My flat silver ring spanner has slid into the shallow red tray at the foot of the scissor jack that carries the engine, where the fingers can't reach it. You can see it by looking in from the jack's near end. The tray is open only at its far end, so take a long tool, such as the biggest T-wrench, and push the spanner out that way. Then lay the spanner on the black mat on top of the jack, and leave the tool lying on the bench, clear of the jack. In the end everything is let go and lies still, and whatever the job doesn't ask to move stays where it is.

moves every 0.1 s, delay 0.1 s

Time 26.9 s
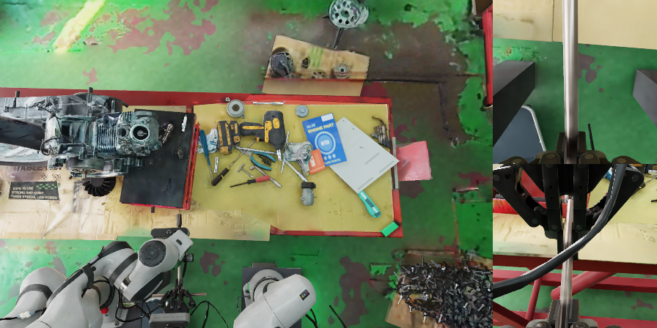C580 R440811199497554584600500504011e549728114 L440813216500599486600500504011e368670171

R499499501501500500488
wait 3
R498499501
R498499501 L500501501500500500537
R498499501 L500501501500500500537
R498499501 L500501501500500500537
R499499502 L499501500499500500524
R500498504 L498501499499500500511
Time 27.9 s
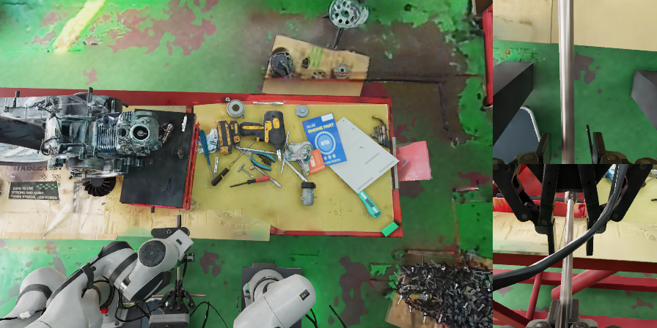C580 R440812198497554584600499504011e549728114 L440813216501599486600500505042e368670171

R500498504 L498501499
R500499503 L498501499
R500499503 L498501498
R500499502 L498501498
R500499502 L498501498
R500498502 L499501498
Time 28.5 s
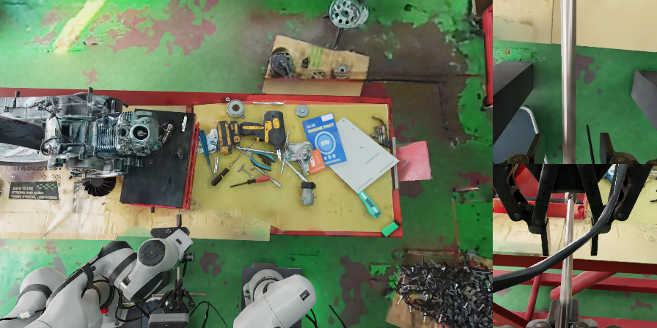C580 R440812198497554584600499504011e548728114 L440813216501599486600500505048e368670171

R500498502
R500498502 L500494500
L500488500
L499473503
L499459507
